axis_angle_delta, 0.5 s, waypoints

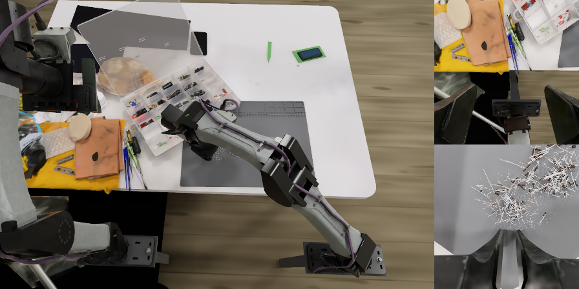R 295 74 19, 28 -25 -93, -60 -80 4, 15. L 271 349 314, 46 -1 -89, 1 -100 1, 87. Camera -38 33 814, 42 2 -91, 4 -100 0

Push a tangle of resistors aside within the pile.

right position: 0.1 0.2 0.4; rotation: 0.97 -0.04 -0.25 0.5
left position: 0.0 0.0 0.0
